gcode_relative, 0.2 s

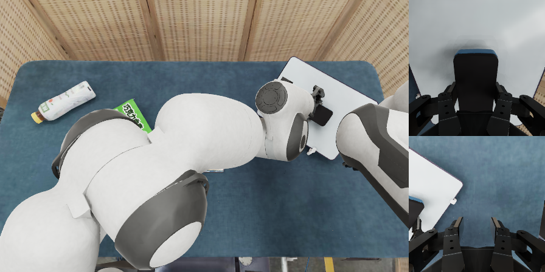R 386 -352 227, 0 0 -100, -100 -6 0, 40. L 555 -313 137, 35 -57 -74, 65 -42 63, 50. Camera 144 -4 855, 39 2 -92, 7 -100 1

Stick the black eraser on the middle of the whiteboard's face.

T1 G91 G1 X0.0 Y0.0 Z0.0 A0.0 B0.0 C0.0 S39.7
T2 G91 G1 X0.6 Y-0.3 Z-1.3 A0.1 B0.1 C0.0 S16.5
